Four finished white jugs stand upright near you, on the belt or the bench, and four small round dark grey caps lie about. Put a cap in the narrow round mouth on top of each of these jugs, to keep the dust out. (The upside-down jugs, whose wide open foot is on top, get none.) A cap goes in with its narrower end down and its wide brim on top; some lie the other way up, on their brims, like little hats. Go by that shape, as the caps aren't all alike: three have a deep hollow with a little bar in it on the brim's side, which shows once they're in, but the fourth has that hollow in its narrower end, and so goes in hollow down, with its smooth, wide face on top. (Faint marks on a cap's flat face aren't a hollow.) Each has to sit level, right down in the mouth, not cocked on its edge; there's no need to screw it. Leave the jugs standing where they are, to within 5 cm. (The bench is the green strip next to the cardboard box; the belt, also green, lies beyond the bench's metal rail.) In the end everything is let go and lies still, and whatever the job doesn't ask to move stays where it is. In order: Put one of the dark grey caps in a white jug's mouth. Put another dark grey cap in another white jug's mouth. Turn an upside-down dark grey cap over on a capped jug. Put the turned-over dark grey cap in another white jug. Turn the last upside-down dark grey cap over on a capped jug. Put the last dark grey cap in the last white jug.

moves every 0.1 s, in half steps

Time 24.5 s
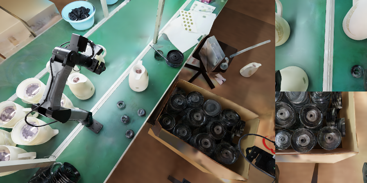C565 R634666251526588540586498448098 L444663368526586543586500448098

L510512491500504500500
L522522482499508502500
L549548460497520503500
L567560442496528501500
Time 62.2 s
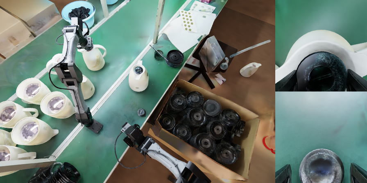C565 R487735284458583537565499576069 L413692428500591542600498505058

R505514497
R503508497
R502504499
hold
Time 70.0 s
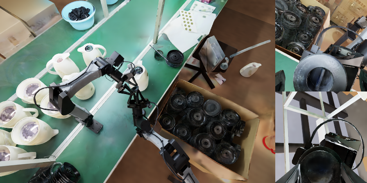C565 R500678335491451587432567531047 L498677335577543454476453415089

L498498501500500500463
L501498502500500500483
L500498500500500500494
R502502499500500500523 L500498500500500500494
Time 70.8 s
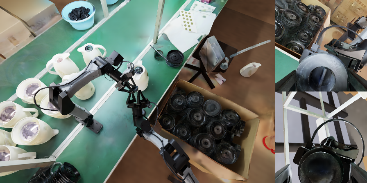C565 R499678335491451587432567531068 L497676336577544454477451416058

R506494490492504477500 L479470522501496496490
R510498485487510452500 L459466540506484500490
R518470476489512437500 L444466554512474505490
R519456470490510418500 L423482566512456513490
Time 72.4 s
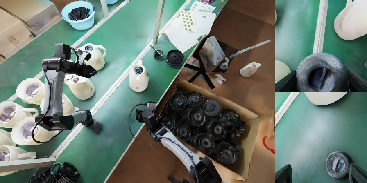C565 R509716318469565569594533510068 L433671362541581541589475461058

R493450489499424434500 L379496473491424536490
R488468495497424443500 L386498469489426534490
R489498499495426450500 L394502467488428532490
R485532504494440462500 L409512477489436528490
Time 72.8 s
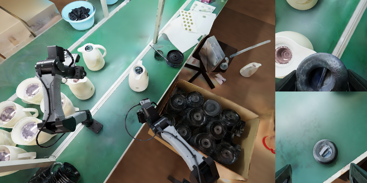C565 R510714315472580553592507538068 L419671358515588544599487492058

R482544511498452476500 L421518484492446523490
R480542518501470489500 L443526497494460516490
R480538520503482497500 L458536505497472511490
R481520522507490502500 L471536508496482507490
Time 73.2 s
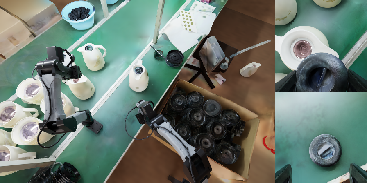C565 R509726316472585544584499554068 L411674358499590543599495512058

R482508519505494503500 L480532503497486505490
R489496513505496503500 L485522500497490505490
R489490511503496505500 L489518497497492503490
R489482511505496505500 L491512496499494502490
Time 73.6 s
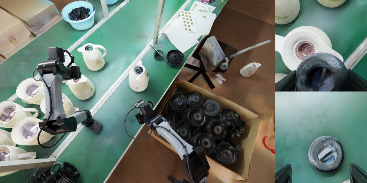C565 R508729316472585544583498556068 L410676359497590543599496515058

R489482511505498505500 L493512496499494502490
R491482511505498505500 L493512496499494502490
R491482511505498505500 L493512496499494502490
R491482511505498505500 L493512496499494502490
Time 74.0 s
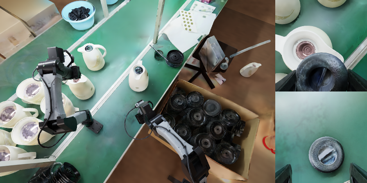C565 R508729317472585544583498556068 L409676359497590543599496515058

R491482511503498505500 L493512496499494502490
R492484510503498505500 L493512496499494502490
R492482510503498505500 L495510495
R492482510503498505500 L495504497
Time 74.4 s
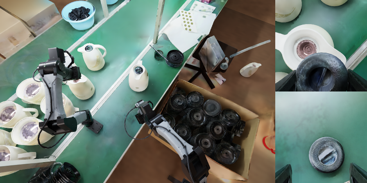C565 R508729317472585544583499556068 L409677358496591542598497517058

R492482510
R492482510
R492482510505498503500
R492482510
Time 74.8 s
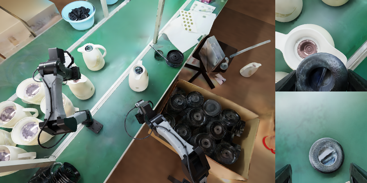C565 R508728317471585544583499556068 L409677358495591542598497518058

R492486508
R494488508
R493488506
R493488506
R493490506
R493490506
R493490506
R493490506
R493490506
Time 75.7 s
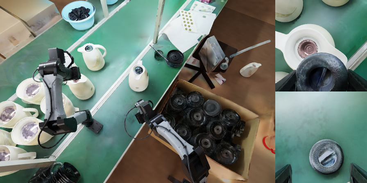C565 R508728317471584545583499556068 L408677358495591542598497518058

R495492505
R495492503
R495492503
R495494503
R495494503
R495494503
R497494503
R497494503
R497496503
R497494503
R497494503
R497496503
R497496503
R497496503
R497496503
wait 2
R500506500 L493504496500496500490
R501514498498500501500 L484508494500492500490
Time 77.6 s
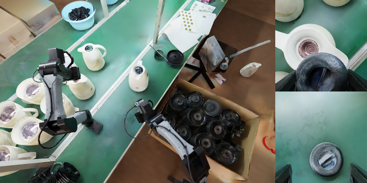C565 R507726318470583546583499556068 L408678358494591542598497519058

R504528501 L474522495500488500490
R507542502496502499500 L468532496500486500490
R509554504 L473546507496490499490
R512558505495504497500 L480554518494494500490
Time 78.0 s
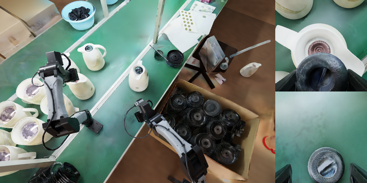C565 R506730320469583547583499556068 L403683359490590542596497527058

R513552501495504497500 L488552524494498500490
R514548498495502497500 L490552525493500498490
R515538494493502498500 L492542523494500500490
R516536490493502496500 L495534518
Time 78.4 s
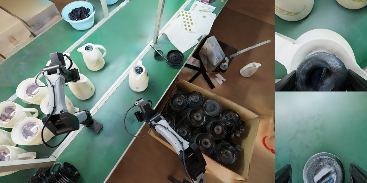C565 R506733322469582548583499556068 L401690363490591541596498528058

R515532488493502496500 L497524511
R513530486493502498500 L500516506
R511524489495502497500 L501510504
R512524491495502497500 L501508504
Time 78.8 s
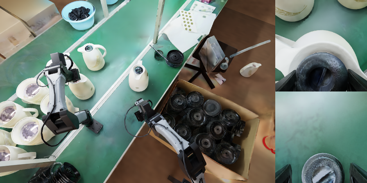C565 R506734323469582548583499555068 L400692364490591541596498528058

R513526488493502496500 L501504502499500498490
R513524488493502496500 L502500499502500499490
R513524488493502496500
R511522489495502497500
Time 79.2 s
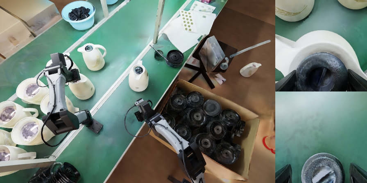C565 R506734323469582548583499555068 L400692364490591541596498529058

R511520489495502497500
R513522488495502497500
R513522488495502497500
R513522488493502496500
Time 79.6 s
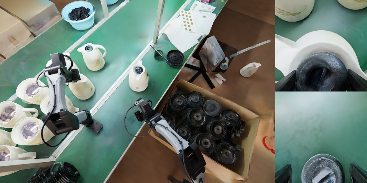C565 R506734323469582548583499555068 L400692364490591541596498529058

R515524486493502496500
R513522488493502496500
R513522488493502496500
R513522488493502496500
R513520488495502497500
R511520489495502497500
R511520489495502497500
R511518489495502497500
R511518489495502497500
R511518489495502497500
R511518489495502497500
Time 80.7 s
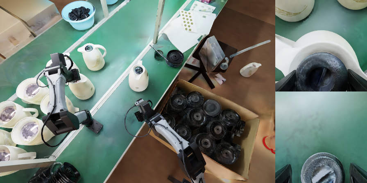C565 R507735322470582548583499555068 L400692364490591541596498529058

R512518491495502497500
R511514493
R507506496
R505506497
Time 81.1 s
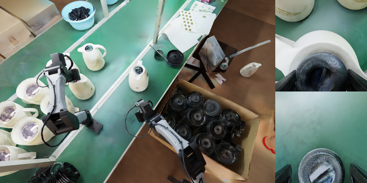C565 R507736322470583547583499555068 L400692364490591541596498529058

R503504497
R503504497
R503504497
R503504497
R503504497
R503504497
R503504497
R503504497
R503502497
hold
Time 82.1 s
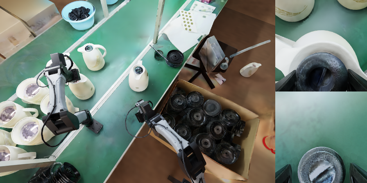C565 R508737321471584546583499555068 L400692364490591541596498529058

hold
hold
hold
R502496499500500500473 L499490502501502502514
R502492499500500500473 L497482505502502501508
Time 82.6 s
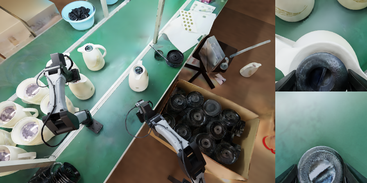C565 R508737321471584546583499555051 L400692364490590541596497529063

R500492500500500500487 L499484496503502503506
R500492500500500500494 L501488489
R499466502505500503460 L503470481512502507500
R495440505508500506460 L505456474519502507500
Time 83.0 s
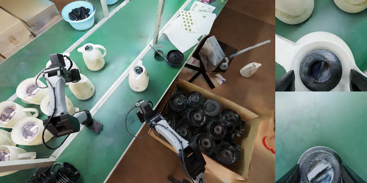C565 R508737321471584546583499555047 L401690363489589545596497528066

R498424509513506511460 L520434482529512507500
R499406513519512516490 L536420496535522505500
R490384515527526530490 L557428512531538498524
R481372513530536544490 L580432526527552493524
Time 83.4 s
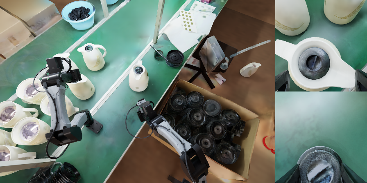C565 R508730323467577554587502549047 L406679361492579561598495520084

R482376511529550561490 L602448539519568487511
R483384507526560572490 L620460544512578484500
R482394503521562584490 L632458537512584482500
R484398500519560592490 L638460529511586480500
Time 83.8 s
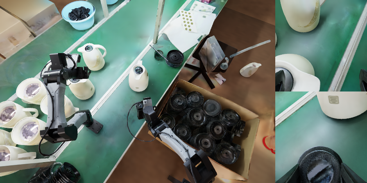C565 R505716327461552576592530527047 L422675366521576562598486484089

R488418503513556596490 L644456511511586478500
R491436505508552599490 L646452496510586477500
R489432505510544605490 L649450483510586477500
R487430506511538609490 L645454471508586475500
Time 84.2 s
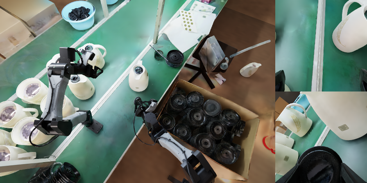C565 R504702329462519591568572514047 L444671367552571548581477445089

R486432508510528613490 L644454457506586476500
R482434511510520615490 L643452447505586474500
R483438513511512617490 L640450435503586474500
R481430513514506621490 L635450424501586473500
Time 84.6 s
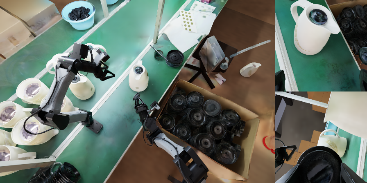C565 R503692331469491595524596517047 L463668361572565523552470420089

R480420512519498623490 L626450414501584473500
R482418509523490622490 L620452406498582471500
R481428507522484612490 L604462410497574474500
R483438505521480600490 L591474415495568474500
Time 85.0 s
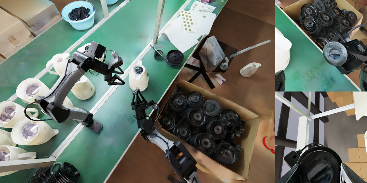C565 R502680334485460590459585531047 L484664346581557485509463408089

R484448500518482580490 L573504433490554480500
R482454496515484562490 L560526446487544483500
R484464494511486542490 L549536460486534487500
R483472492508490531490 L541542466485530490500
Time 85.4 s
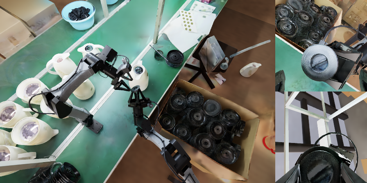C565 R501676335493450587434567533047 L493669339579551465488458410089

R485478492507492519490 L532532473487524491500
R485480492506494513490 L526524474489522491500
R486490493503496505490 L519512478492516492500
R487500497504498499490 L516508483494514491500
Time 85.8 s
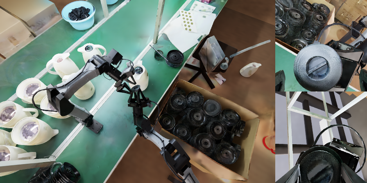C565 R501676336494450586431564532047 L496674336577549458481455413089

R487498497 L511502487494510493500
R486498495 L509502489494510493500
R486490495 L504500493497506495500
R488486495 L501498498499504496500
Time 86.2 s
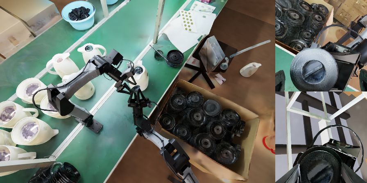C565 R501677336494450587431565532047 L497674336576548457480454413089

R488486495 L501498498
R488486495 L501496498
R488486493 L501496496
R488486493 L501496496
R488488495 L501496496
R488488495 L501496496
R488488495 L501496496
R488486495 L503496495
R488486495 L503496495
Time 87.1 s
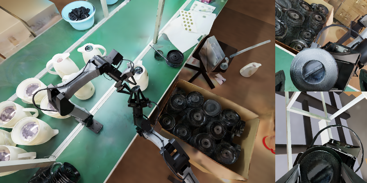C565 R501677336494450587431565532047 L497674336576548457480455413089

R488486495 L501496496
R488486495 L501496498
R488486495 L501496496
R488490495 L501496496
R490494494 L501496496
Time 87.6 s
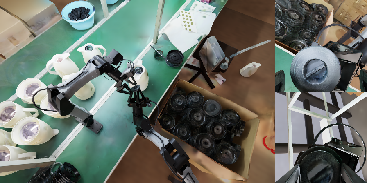C565 R501676336494449586431564533047 L497674336576548457479455413089

R490498494 L501496496
R493500496 L503496495
R493500496 L503496495
R493500496 L501496496
R493500496 L501496498
R493500496 L501496498
R493500496 L501496496
R495500497 L503496495
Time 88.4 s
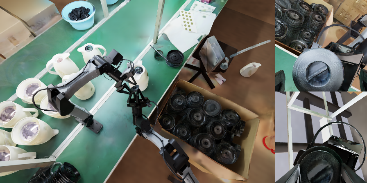C565 R500675335493448585431564533047 L497674336576548457479455413089

L503496495
L501496498
L501496498
L501496498
R503484497499498502490 L503496495498502499463
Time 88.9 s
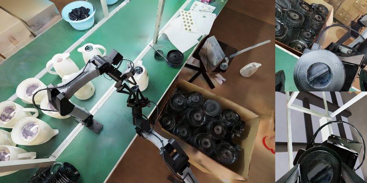C565 R500675335493448585431564533047 L497674336576548457479455413079

R505468495501498504490 L503496495498502499463
R505468495 L501496498498502499483
R507470496 L503494495495502497494
R507470496499498504523 L503494495495502497494
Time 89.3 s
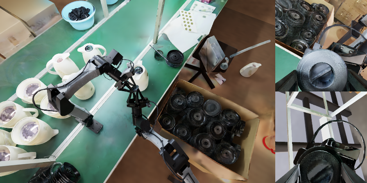C565 R499675335493448585431564533048 L496674336576548457479456413058

R507470496499498504523 L503494495495502497494
R507470496499498504519 L502482501495504495460
R509468495 L502470506494504493490
R510472491499498502500 L493462529500498494490
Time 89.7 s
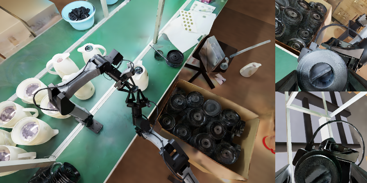C565 R499676335492449586431565532068 L496673335575548455480452414058

R513474488 L484456550505492497490
R517484477491500498500 L469462579509474502490
R520484468487500497500 L463472599510462506490
R528484457482500496500 L447482618510446514490
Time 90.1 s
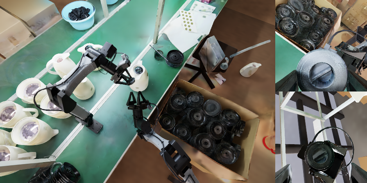C565 R500680333489455589435570527068 L490669347580550468493455411058

R533488454478502496500 L436484625509438518490
R541498454476504494500 L425490628506432523490
R544504455475504492500 L414492625504428524490
R543504459478504494500 L402496622502426524490
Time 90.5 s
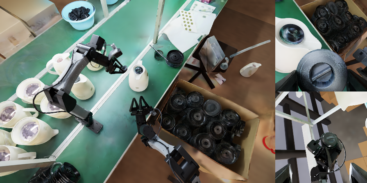C565 R503685326485469594442579516068 L478670367580560497529458414058

R540500462482504496500 L393496616501426527490
R533492470488504501500 L382492608501426527490
R529488478490506503500 L375490606501426527490
R524484483493506504500 L363496599497424526490
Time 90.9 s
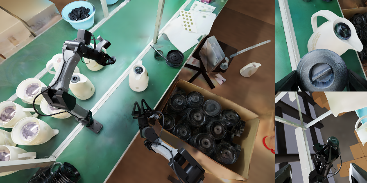C565 R506688323483477596445583511068 L460669383567570526563465431058

R523478485497506505500 L356498595495424526490
R519488495499506502500 L348502582491424527490
R519500501498504501500 L341502572489426528490
R519500501 L334502559488426526490
